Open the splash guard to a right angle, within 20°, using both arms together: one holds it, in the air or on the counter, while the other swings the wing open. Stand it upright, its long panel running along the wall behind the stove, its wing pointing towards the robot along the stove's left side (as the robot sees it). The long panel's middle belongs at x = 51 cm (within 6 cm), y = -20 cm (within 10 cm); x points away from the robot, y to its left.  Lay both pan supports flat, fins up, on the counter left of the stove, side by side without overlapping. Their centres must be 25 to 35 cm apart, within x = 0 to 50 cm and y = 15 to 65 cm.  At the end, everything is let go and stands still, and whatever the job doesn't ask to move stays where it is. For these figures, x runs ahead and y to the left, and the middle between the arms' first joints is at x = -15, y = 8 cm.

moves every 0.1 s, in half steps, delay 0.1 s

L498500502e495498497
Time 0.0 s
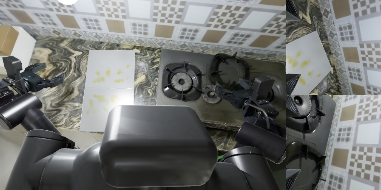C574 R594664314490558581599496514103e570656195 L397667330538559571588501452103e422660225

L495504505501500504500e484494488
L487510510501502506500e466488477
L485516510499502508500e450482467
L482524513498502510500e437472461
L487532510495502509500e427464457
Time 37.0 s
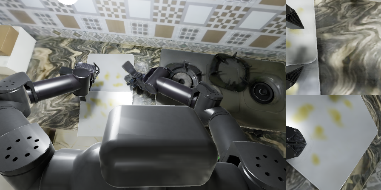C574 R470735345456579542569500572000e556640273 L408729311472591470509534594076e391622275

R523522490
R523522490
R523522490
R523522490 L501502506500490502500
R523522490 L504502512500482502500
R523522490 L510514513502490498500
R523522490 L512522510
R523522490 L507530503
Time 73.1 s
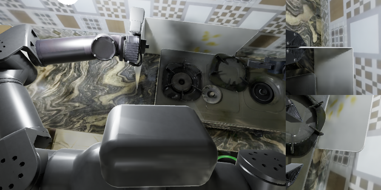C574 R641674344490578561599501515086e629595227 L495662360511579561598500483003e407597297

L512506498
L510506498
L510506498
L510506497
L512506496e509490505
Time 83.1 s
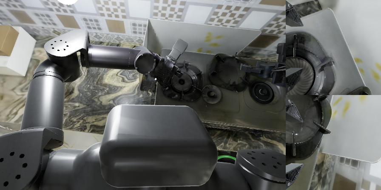C574 R641687344492578561599499514086e627601230 L538688339532585543580500440086e437607304

R500514498 L499518496
R500512498 L500516498
R498510500 L499514496
R498510500 L500514498
R498510500 L500514498
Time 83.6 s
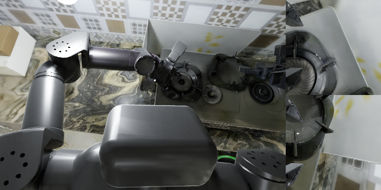C574 R641690344492578561599499514086e627603230 L538690339532585543580500440086e437608303

R500510498498498502500 L500514498500502502500e501518494
R500510498 L499514496e499518494
R500508502 L501514496
R498506502 L499512496
R498506502 L502512498
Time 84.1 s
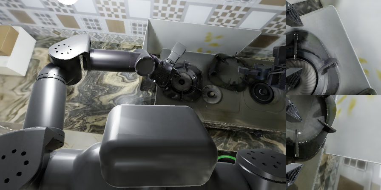C574 R641693344491579561599500514086e626604231 L538693339532585543579501439086e438611302

R500508500 L499512496
R498510500 L499514496
R498506500500498500460 L500510498498502500460
R498502500500498500460 L500506498498502500460
R500498500500500500465 L500502498500500500465
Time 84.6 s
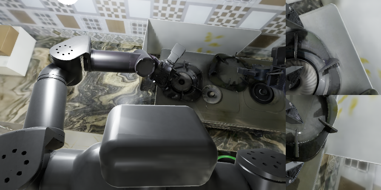C574 R641694344491579561599500515061e626605232 L538694339532585542579500439061e438611302

R500498500500500500483 L502502498500500500483
R498500498500500500489 L500504498500500500489
R498500498500500500489 L500502498500500500489
R498500498500500502489 L500502498500500500489
hold
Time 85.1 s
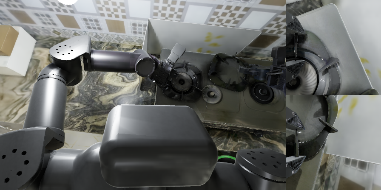C574 R641694344491579561599500515056e626605231 L538694339532585542579500439056e438611302

hold
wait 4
R500490500 L500492498
R500480500 L500482498
R500460502 L500462502
R503442510 L503444508
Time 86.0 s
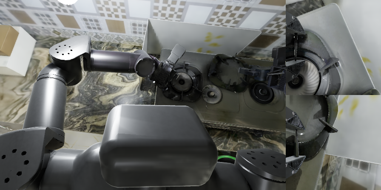C574 R640693342490580559599502515056e627603230 L537693337531586541579501439056e437610302

R503440510 L508446501503504495490
R500452500506498497490 L509460495504508497490
R497464490 L506472489502510498490
R498466490502496498490 L508470489502510498490e490498500
R501474496 L506476497502506498490e492502499
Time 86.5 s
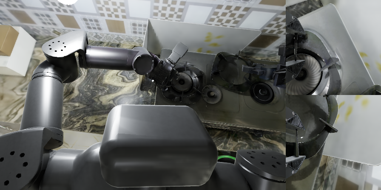C574 R639684340489580560599501516056e628597227 L537687334534586539574501433056e435607303

R497480492 L507482495501506496490
R492484487 L506486489501508496490
R493488479 L506486485500510498490
R492488477502498498490 L504488485500510498490
R492488477 L504486487502510498490
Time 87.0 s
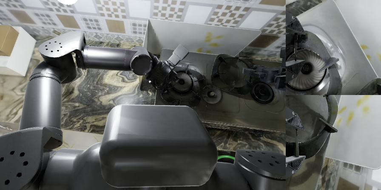C574 R637682335488579560598501518056e629591223 L538686329537586536569500428056e433607303

R492488477502496498490 L504488487502510498490
R492490477 L504488487502510498490
R493490483 L505488491502508498490
R493490483 L503488491502508498490
R491490481502498498490 L502488490502508498490
